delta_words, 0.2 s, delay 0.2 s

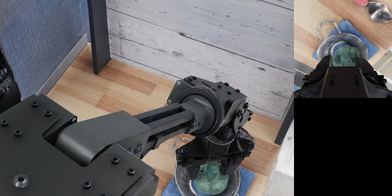R 87 566 296, 0 100 0, 99 0 14, 41. Camera 626, 0 81 59, 100 0 0

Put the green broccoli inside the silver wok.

R left 1 up 41 near 1 tipaway 1 open 1
